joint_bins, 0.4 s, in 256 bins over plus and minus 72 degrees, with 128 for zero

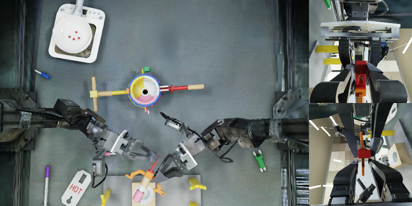R joints 4 17 44 -32 -66 104, -153 -2 148, -55 83 -1, 1 -1 -100, 21. L joints 1 17 47 33 -69 77, -100 3 148, -50 -87 0, 0 0 100, 17. Camera 0 7 849, 7 0 -100, 0 -100 0

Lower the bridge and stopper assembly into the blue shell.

128 128 128 128 127 129 0 128 128 128 128 128 128 9
